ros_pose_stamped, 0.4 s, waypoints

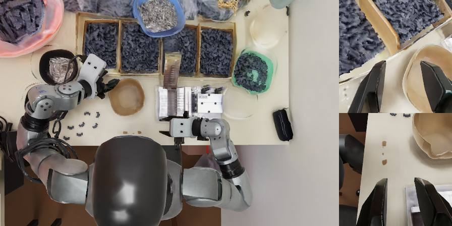R 121 -75 72, 0 82 -58, 100 -1 -2, 28. L 260 84 80, 42 -55 -72, -55 -79 28, 40. Camera 144 3 857, 2 -12 -99, 3 -99 12
right_pose: {position: {x: 0.1206, y: -0.0753, z: 0.0722}, orientation: {x: -0.635, y: -0.621, z: -0.322, w: 0.328}}
right_gripper: {position: 0.0282}
left_pose: {position: {x: 0.2597, y: 0.0841, z: 0.0803}, orientation: {x: 0.898, y: -0.229, z: 0.294, w: 0.232}}
left_gripper: {position: 0.0403}

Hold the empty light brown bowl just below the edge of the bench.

right_pose: {position: {x: 0.1202, y: -0.0749, z: 0.0724}, orientation: {x: -0.634, y: -0.622, z: -0.323, w: 0.328}}
right_gripper: {position: 0.0273}
left_pose: {position: {x: 0.2391, y: 0.0731, z: 0.0418}, orientation: {x: 0.903, y: -0.210, z: 0.300, w: 0.224}}
left_gripper: {position: 0.0399}
